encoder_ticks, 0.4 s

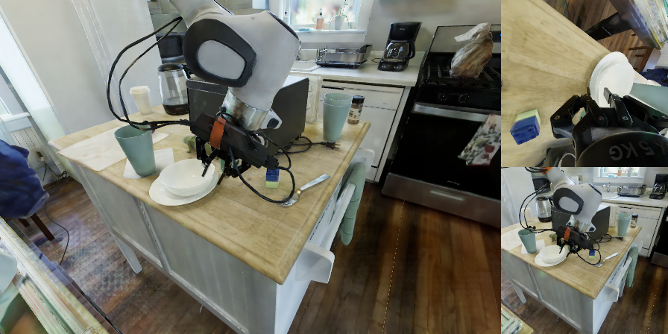R joints -11 24 -20 -125 28 121 -71, 418 -182 44, -17 43 -89, -31 83 46, 39. Camera 98 -504 350, 70 46 -54, 53 -85 -4
1919,2321,1821,630,2370,3427,1240,39

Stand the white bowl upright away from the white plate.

1922,2309,1823,611,2367,3452,1243,38
